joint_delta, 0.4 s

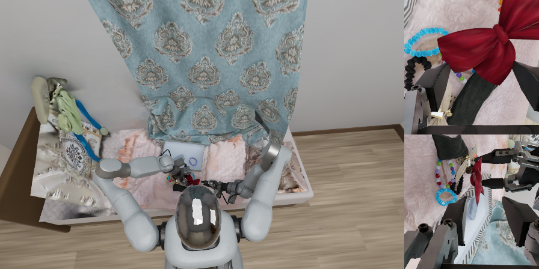R joints 33 59 -141 111 -8 -17 50, 343 -41 161, 37 82 -43, 17 39 90, 39. L joints -30 -54 101 -97 -73 27 22, 387 69 105, -11 -38 -92, -95 -23 21, 68. Camera -99 -12 1493, 53 -3 -85, -8 -100 -1

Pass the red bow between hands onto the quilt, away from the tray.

R439541559451531496489501 L500500500500500500500493
